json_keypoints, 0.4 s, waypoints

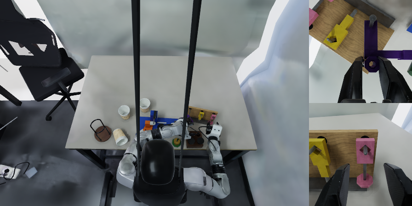R 328 -307 100, 96 -19 -18, -20 -98 0, 38. L 344 -161 110, 66 -45 -61, 7 84 -54, 18. Camera -117 3 1061, 51 3 -86, 3 -100 -2
{"right": {"points": [211.9, -284.1, 122.1, 333.3, -278.7, 100.0, 321.8, -336.0, 100.2]}, "left": {"points": [264.9, -107.4, 183.1, 344.9, -145.6, 100.1, 342.2, -177.3, 120.7]}}

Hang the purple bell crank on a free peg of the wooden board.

{"right": {"points": [211.9, -283.6, 121.6, 333.6, -277.8, 100.0, 321.7, -336.7, 100.4]}, "left": {"points": [264.4, -108.1, 185.5, 345.2, -154.6, 109.0, 342.8, -174.6, 122.5]}}
